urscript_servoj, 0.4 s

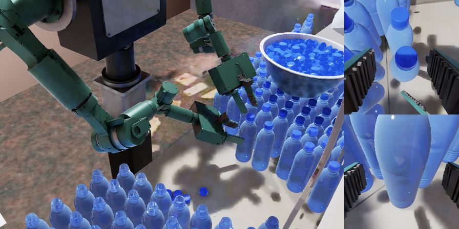R joints -57 99 3 -68 -32 53 83, 389 115 131, 67 60 -44, 66 -75 0, 76. L joints 68 95 -34 -109 20 102 -53, 401 151 229, 65 -14 -75, -21 -98 0, 50. Torso joints 237. Base. Camera 697 -692 873, -46 64 -62, 81 58 0
servoj([-0.9872, 1.7341, 0.0545, -1.1783, -0.5531, 0.9295, 1.4511]) # right
rq_move(14) # right
servoj([1.1821, 1.6524, -0.5991, -1.9011, 0.3451, 1.7787, -0.9236]) # left
rq_move(96) # left
set_torso([0.237])
set_base([0.000, 0.000, 0.0000])

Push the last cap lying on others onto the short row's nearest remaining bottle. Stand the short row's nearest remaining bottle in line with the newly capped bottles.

servoj([-0.9687, 1.7123, 0.0547, -1.2782, -0.4622, 1.0181, 1.3846]) # right
rq_move(33) # right
servoj([1.1810, 1.6645, -0.5924, -1.9328, 0.3554, 1.8187, -0.9131]) # left
set_base([0.000, 0.000, 0.0001])
